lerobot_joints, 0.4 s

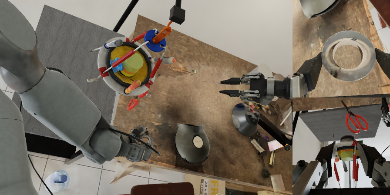R joints 94 38 -143 86 -101 -3 69, 474 -284 343, 10 66 -74, -99 16 0, 35. L joints -27 -68 100 -121 -55 20 -24, 312 -148 79, 28 -67 -69, -89 9 -44, 73. Camera 82 235 926, 40 -37 -84, 11 -89 44
{"right_j1.pos": 93.6, "right_j2.pos": 38.5, "right_j3.pos": -143.3, "right_j4.pos": 86.3, "right_j5.pos": -101.0, "right_j6.pos": -2.8, "right_j7.pos": 68.5, "right_grip.pos": 35, "left_j1.pos": -27.0, "left_j2.pos": -67.7, "left_j3.pos": 100.2, "left_j4.pos": -121.2, "left_j5.pos": -55.3, "left_j6.pos": 19.7, "left_j7.pos": -23.9, "left_grip.pos": 72}

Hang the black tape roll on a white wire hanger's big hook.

{"right_j1.pos": 93.6, "right_j2.pos": 38.5, "right_j3.pos": -143.3, "right_j4.pos": 86.3, "right_j5.pos": -101.0, "right_j6.pos": -2.8, "right_j7.pos": 68.5, "right_grip.pos": 36, "left_j1.pos": -35.6, "left_j2.pos": -64.1, "left_j3.pos": 112.2, "left_j4.pos": -125.2, "left_j5.pos": -36.6, "left_j6.pos": 14.8, "left_j7.pos": -23.9, "left_grip.pos": 31}
